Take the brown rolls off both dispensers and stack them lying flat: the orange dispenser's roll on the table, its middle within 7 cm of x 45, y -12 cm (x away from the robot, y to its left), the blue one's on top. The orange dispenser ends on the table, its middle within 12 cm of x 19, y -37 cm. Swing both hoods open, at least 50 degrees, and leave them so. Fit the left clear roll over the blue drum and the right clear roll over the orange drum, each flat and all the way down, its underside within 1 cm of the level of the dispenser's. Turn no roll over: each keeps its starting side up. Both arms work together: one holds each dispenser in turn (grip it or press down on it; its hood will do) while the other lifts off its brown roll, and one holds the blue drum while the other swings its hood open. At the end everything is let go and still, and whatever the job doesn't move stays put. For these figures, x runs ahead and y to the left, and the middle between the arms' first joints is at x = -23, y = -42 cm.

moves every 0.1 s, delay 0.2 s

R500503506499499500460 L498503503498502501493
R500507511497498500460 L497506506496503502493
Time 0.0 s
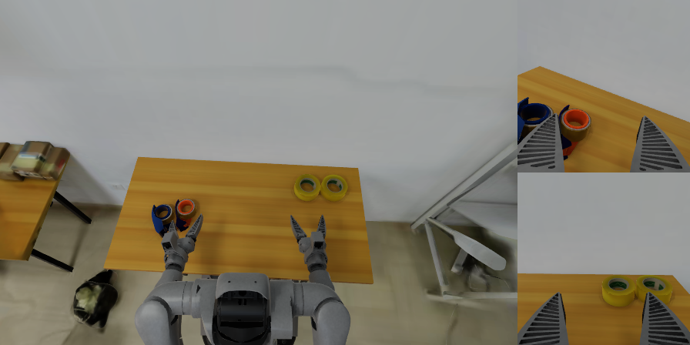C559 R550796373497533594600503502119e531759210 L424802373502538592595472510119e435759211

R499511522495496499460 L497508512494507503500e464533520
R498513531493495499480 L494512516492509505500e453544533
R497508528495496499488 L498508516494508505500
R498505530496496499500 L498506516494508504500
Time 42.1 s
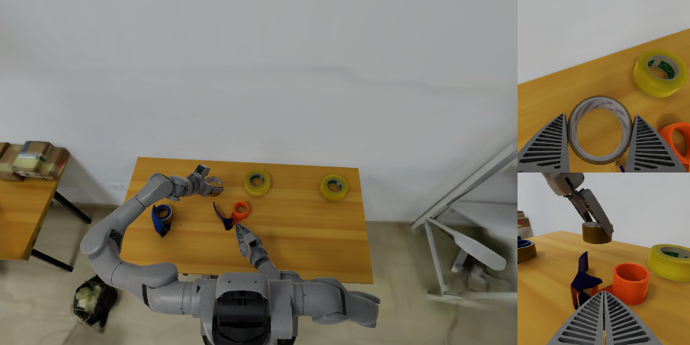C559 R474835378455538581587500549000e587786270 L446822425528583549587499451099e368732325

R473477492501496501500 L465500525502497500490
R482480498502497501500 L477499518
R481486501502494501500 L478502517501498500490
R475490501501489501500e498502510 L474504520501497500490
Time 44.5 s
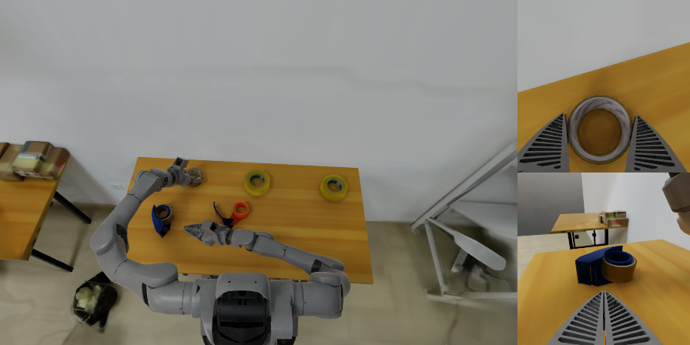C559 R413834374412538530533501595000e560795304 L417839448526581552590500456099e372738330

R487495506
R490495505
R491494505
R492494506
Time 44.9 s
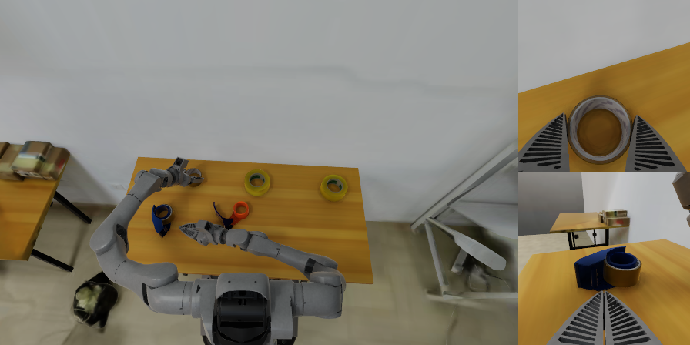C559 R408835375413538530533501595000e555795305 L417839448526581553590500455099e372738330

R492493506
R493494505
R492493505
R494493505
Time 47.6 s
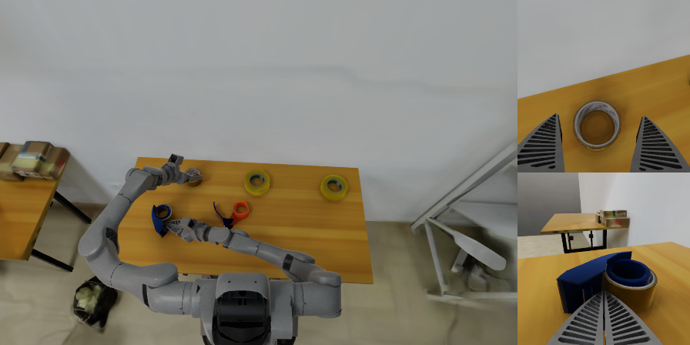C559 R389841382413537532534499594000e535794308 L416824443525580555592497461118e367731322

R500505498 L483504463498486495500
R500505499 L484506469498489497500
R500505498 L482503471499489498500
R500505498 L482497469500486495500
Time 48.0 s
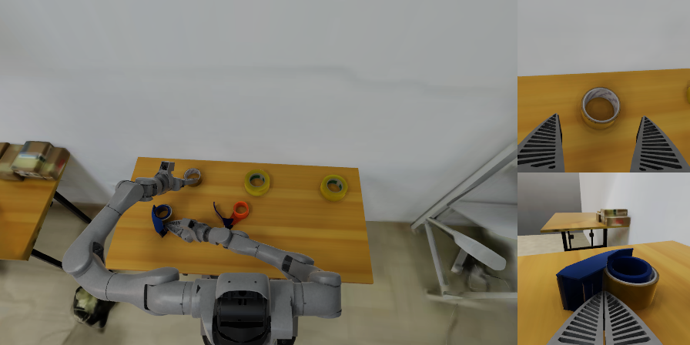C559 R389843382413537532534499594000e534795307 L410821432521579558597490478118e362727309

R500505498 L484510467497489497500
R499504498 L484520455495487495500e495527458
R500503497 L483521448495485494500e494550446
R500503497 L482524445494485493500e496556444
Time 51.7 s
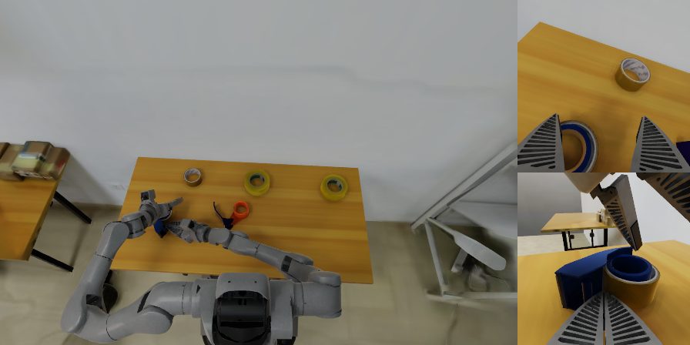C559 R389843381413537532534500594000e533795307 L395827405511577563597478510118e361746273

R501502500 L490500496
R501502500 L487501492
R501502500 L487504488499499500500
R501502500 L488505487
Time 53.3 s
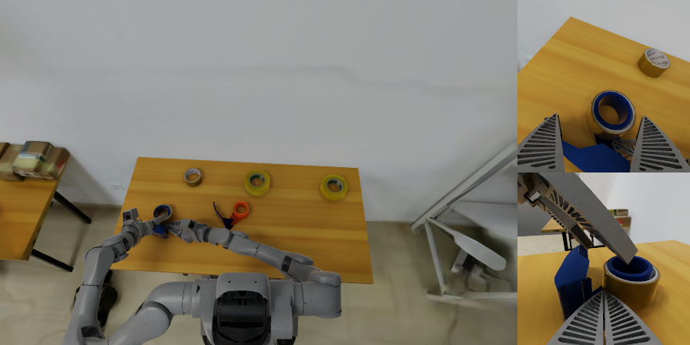C559 R389843381413537532534500594000e533795307 L379829385507576564596478515118e367747249

R501502500 L501504492
R501502501 L501504505
R501502501 L503502521
R501502500 L505499533
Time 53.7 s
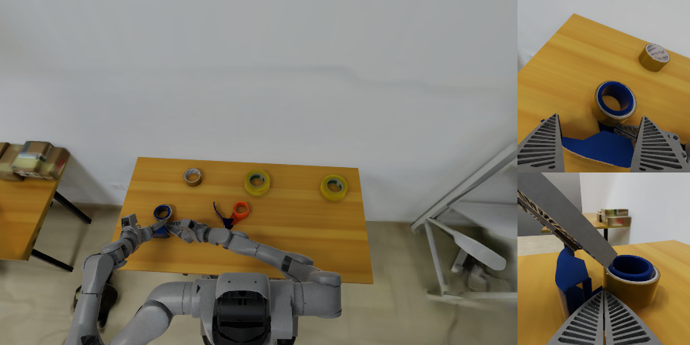C559 R389843381413537532534500594000e533795307 L379830380507576564596478515118e368747245

R501502500 L504495528
R501502501 L505494530
R501502501 L509498532
R501502500 L506495529
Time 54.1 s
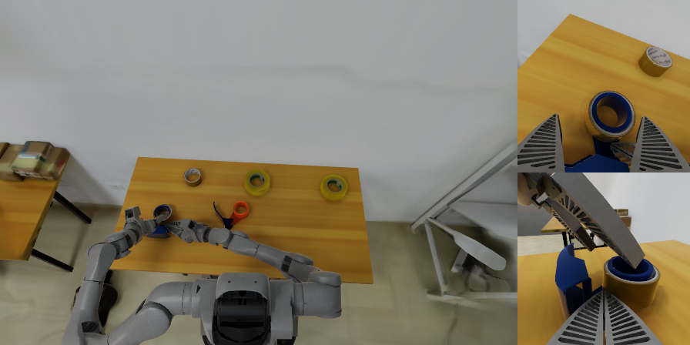C559 R389843381413537532534500594000e533795307 L381831389507578563596479516118e365748255

R501502500 L505499523500503503500e495500523
R501502501 L507506518498506506500e494496526
R501502501 L503503513499505505500
R501502500 L499504504499507506500
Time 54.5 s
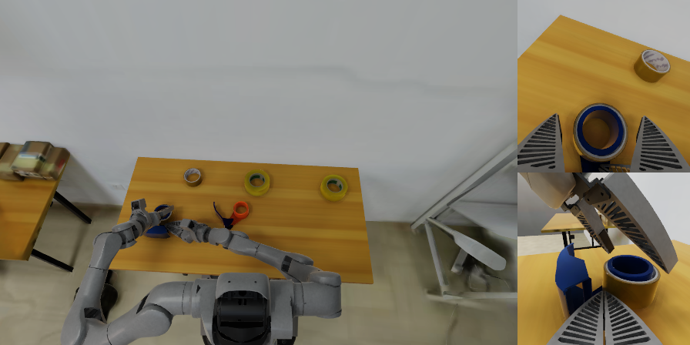C559 R389843381413537532534500594000e533795307 L384832397507578562597481513118e363748264

R501502500 L500510497497509507500
R501502501 L502512494496509507500
R501502501 L501507497497505504500
R501502500 L501506497498504503500
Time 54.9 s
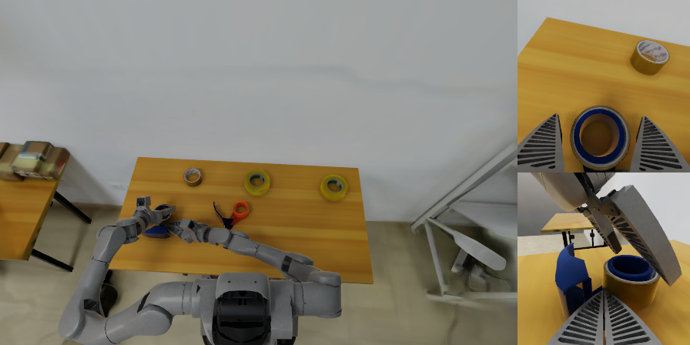C559 R389843381413537532534500594000e533795307 L385834399506580559599490503118e361745270

R501502500 L500506497498504503500
R501502501 L501507497498505503500
R501502501 L501508497498505503500
R501502500 L500508496498504503500
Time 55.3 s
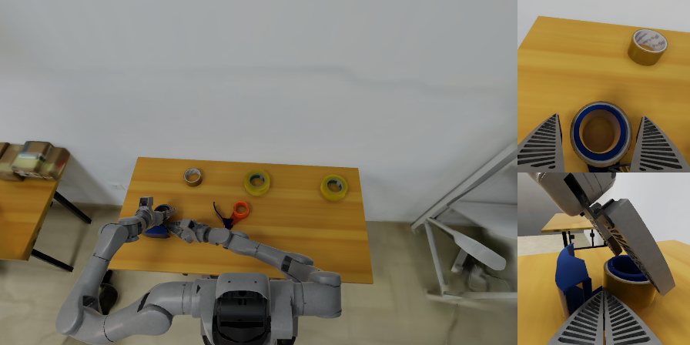C559 R389843381413537532534500594000e533795307 L386836398506582557600495496118e360742273

R501502500 L500507496497504503500
R501502501 L500506497498503503500
R501502501 L499502500
R501502500
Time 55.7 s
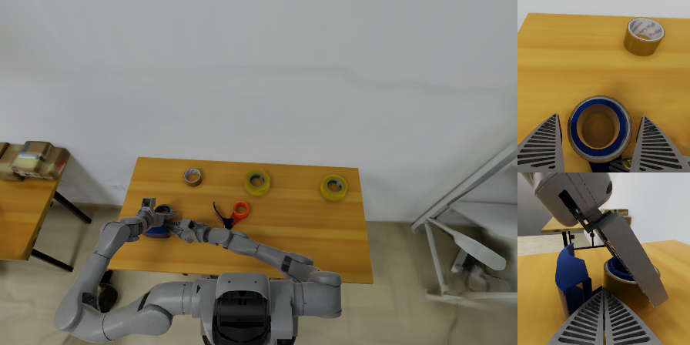C559 R389843381413537532534500594000e533795307 L386839396506584554600499490118e360740275

R501502500
R501502501
R501502501
R501502500
R501502500
R501502501
R501502501
R501502500
R501502500
R501502501
R501502501
R501502501 L500500500500500499460
R501502500 L500500500500500499460
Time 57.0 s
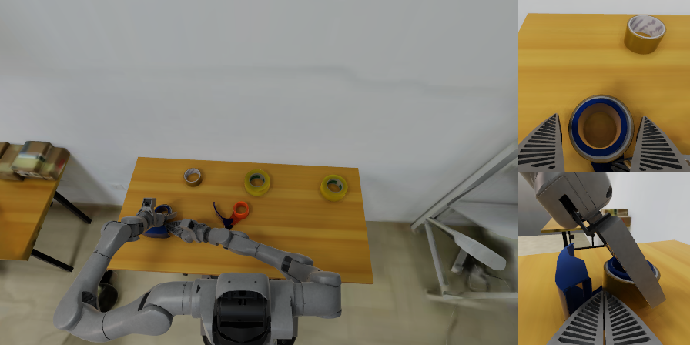C559 R389843381413537532534500594000e533795307 L386839396505584554599501490118e360740276

R501502500 L499500500500500500469
R501502501 L498500500500500500472
R501502501 L498500500500500500472
R501502501 L498500500500500500472
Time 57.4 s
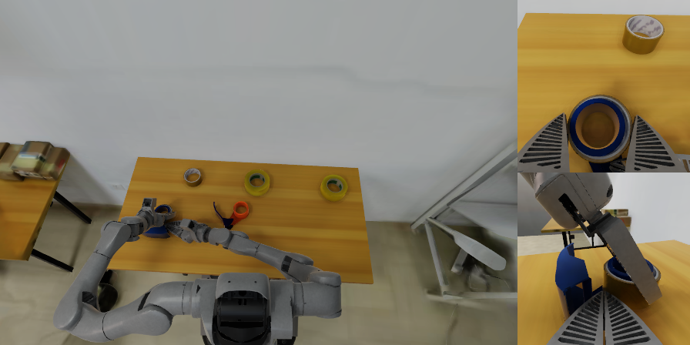C559 R389843381413537532534500594000e533795307 L386839396506584554599500489099e360740275

R501502500 L498496499
R501502500 L499491499
R501502501 L502483498
R501502501 L504476497
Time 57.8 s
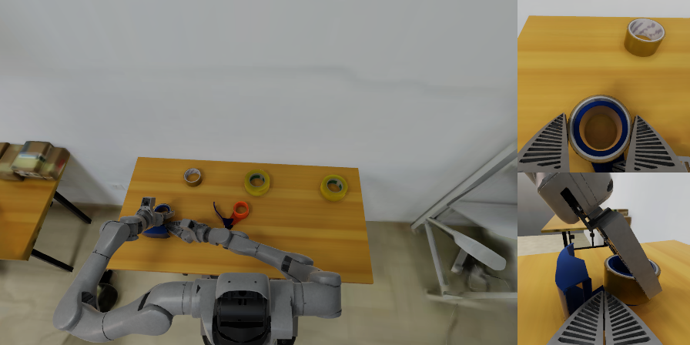C559 R389843381413537532534500594000e533795307 L385837397506583555599500490099e359739275

R501502500 L503470497
R501502500 L503467497
R501502501 L504479498
R501502501 L510485510500503500490
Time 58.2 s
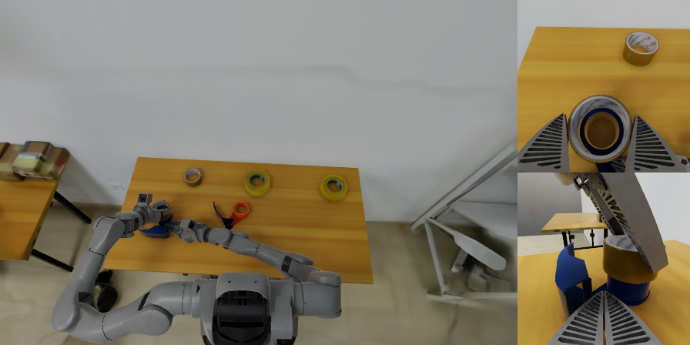C559 R389843381413537532534500594000e533795307 L385827397506584555600500490099e359737275

R501502500 L516484522500506500490e497477525
R501502500 L513482525501506500490e498476526
R501501501 L514489528501506500490
R501499501 L518497530501506500490
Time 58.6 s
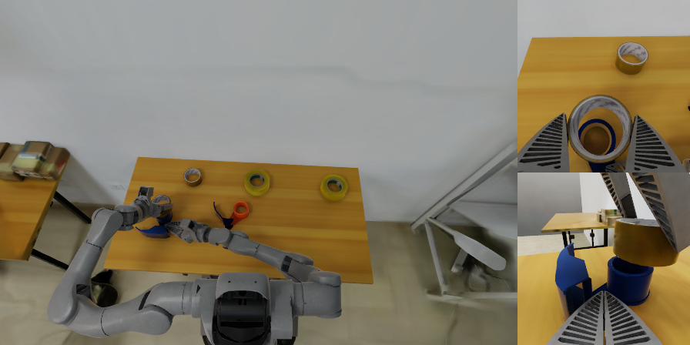C559 R389843381413537532534500594000e533795307 L388820401508584554599500485099e359731280

R501497500 L518495536502507500490
R501497501 L511493525502505500490e504486523
R507491500 L510493525502505501490e503497523
R512485498 L515491533502506500490
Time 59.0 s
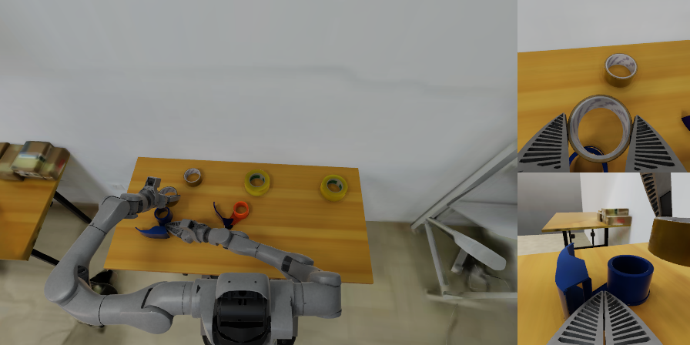C559 R389843381413537531534499594000e534795307 L395820411513583554597499477099e360722292

R515480498 L517479548505507500490
R509484500 L511474544506505500490e500525522
R514484499500502502500 L517475545505506499490e503535526
R521479497 L523485541503507498490
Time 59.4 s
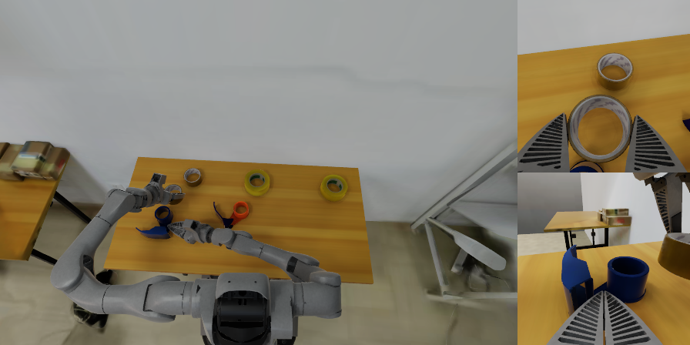C559 R393840379413538531533499594000e540796306 L399823418516584552596500471099e361725301

R527477495 L524489540503507498490
R518484498 L516489528503505499490
R520486502500502500500 L514492524502504499490
R527483503 L514499525501505500490
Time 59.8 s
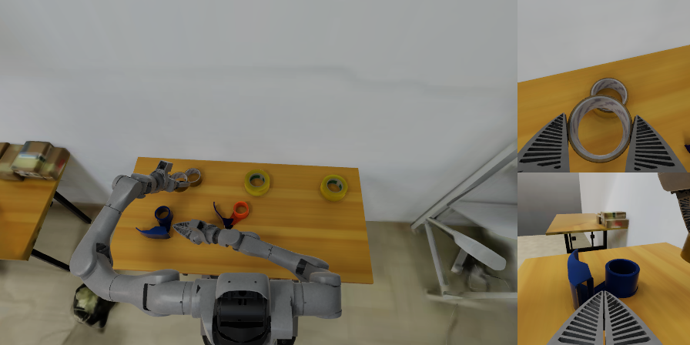C559 R401835377413538532534500594000e548796304 L406820432521582553593500463099e363735312

R533480503500502500500 L518497530501505499490
R523486502e516500491 L513494522501503499490
R523487503500502500500e515500489 L511496516
R528486502500503500500 L510504513500501500490e506498514
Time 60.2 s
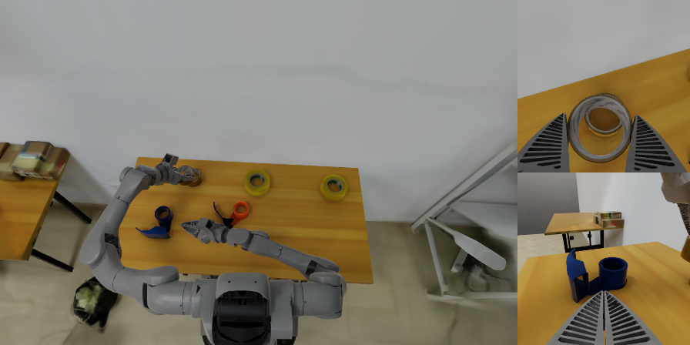C559 R412830377414539534536500593000e557796302 L411820441524581553590501457099e367737320

R534485503500503500500 L512507513e507498515
R523489503 L507498513
R524491504500503500500 L506500508
R530488506500505500500 L504505505
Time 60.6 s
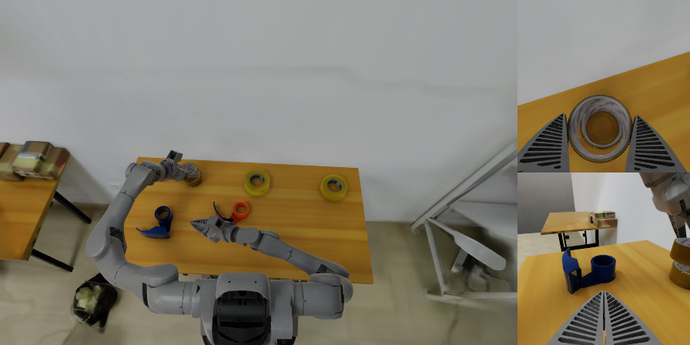C559 R423827378416541536539500592000e564795299 L415822446525582552590501456099e369737325

R535488507500505499500 L504508505
R523492503500503500500 L503505504
R523494505500504500500e511498487 L502504502
R529492508499506500500e513497484 L501504501e499495501
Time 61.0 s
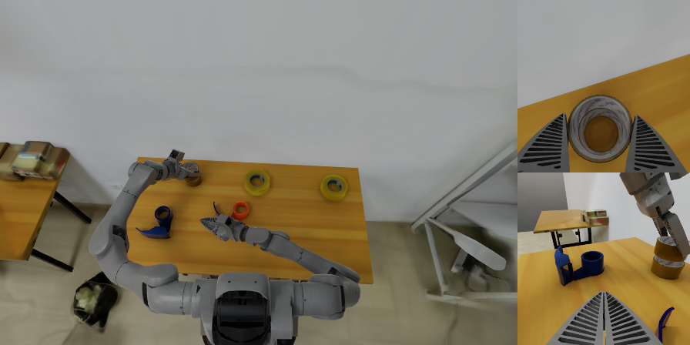C559 R435825379419542540544499590000e572793295 L416824448525581553590501456099e371738327

R534494506499507499500 L501506500e499495501
R523496504500505500500 L499500502
R523496504499505500500 L500501501
R529493509499506500500 L501505499
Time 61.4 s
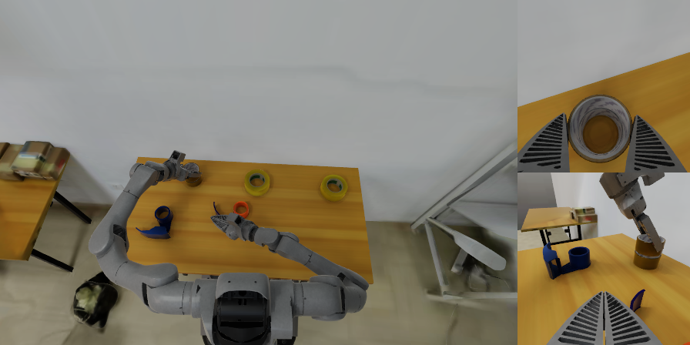C559 R447824382423544546551499586000e577792290 L416826448525581553590501456099e371737328

R534495509500507499500 L501507499
R522497505500505499500 L501506498
R522496504499505500500 L501503499
R529494509499506500500 L501502499
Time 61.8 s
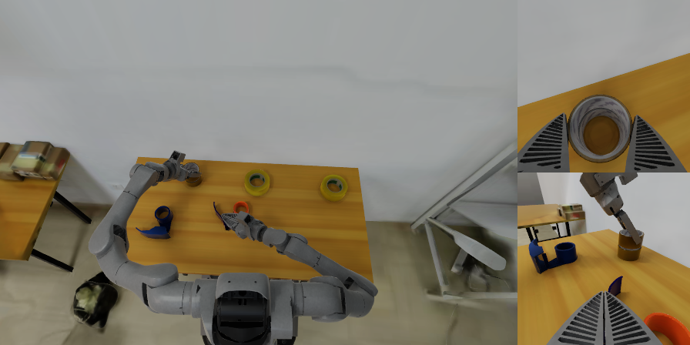C559 R459824385428546551558499582000e583789286 L416827449525581553590501456099e371738328

R534496509500507499500 L501502499
R522495505500505500500e506496487 L501502499
R521494505499505501500e505496487
R527495507499506500500
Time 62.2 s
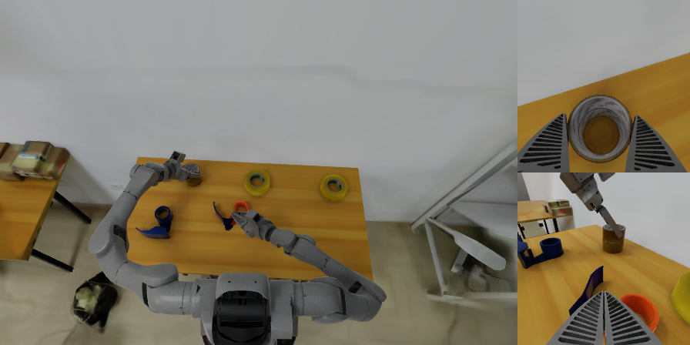C559 R471824388433549556564499577000e588786282 L416827448525581553590501456099e371738328

R533497508499507499500
R522497504500504500500
R522496505500504500500
R528494508499506500500
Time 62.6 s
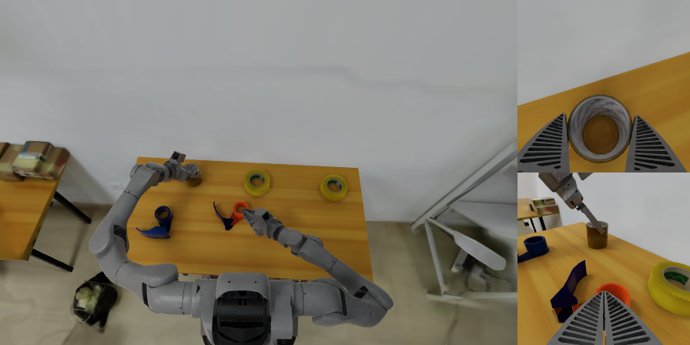C559 R482824390439551560570499572000e591784278 L417828448525581553590501456099e371738328

R531494509499507500500e506494488
R521496505499505500500e502497489 Le499495501
R515498501499504501500 Le499494501
R516495504500504501500 L499498500
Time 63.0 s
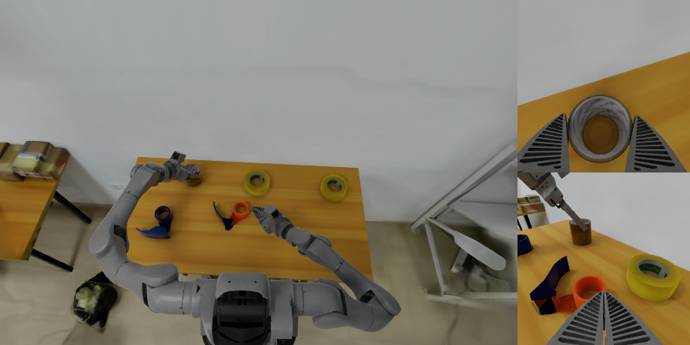C559 R494823393444553564575499566000e594781274 L417828448525581553590501456099e371738328

R515495505500504501500
R512495505500503501500
R509494505
R507495505501502500500
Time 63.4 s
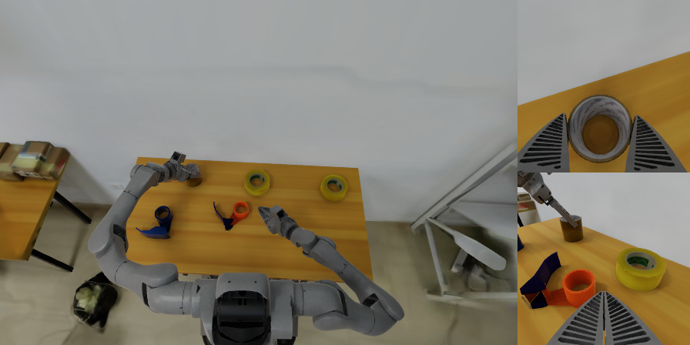C559 R501824394448554566578500562000e595779271 L417828448525581553590501456099e371737328

R505495504
R505494503500502501500
R504494503
R504495503
